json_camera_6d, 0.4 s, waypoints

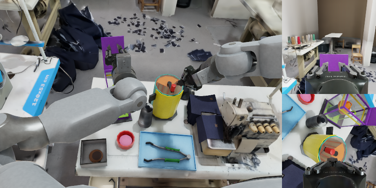R 149 -40 857, -39 17 91, -45 -89 -3, 0. L -109 -190 832, -25 -65 72, 97 -14 21, 30. Camera 854, 8 -63 -78
{"right": {"position": [0.149, -0.040, 0.857], "rotation": [-0.806, 0.416, -0.421, -0.448, -0.893, -0.025], "gripper": 0.000}, "left": {"position": [-0.109, -0.190, 0.832], "rotation": [0.035, -0.748, -0.663, 0.967, -0.142, 0.211], "gripper": 0.030}}

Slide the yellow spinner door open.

{"right": {"position": [0.123, -0.061, 0.825], "rotation": [-0.806, 0.421, -0.415, -0.480, -0.876, 0.044], "gripper": 0.000}, "left": {"position": [-0.101, -0.088, 0.802], "rotation": [0.016, -0.827, -0.562, 0.978, -0.105, 0.183], "gripper": 0.030}}
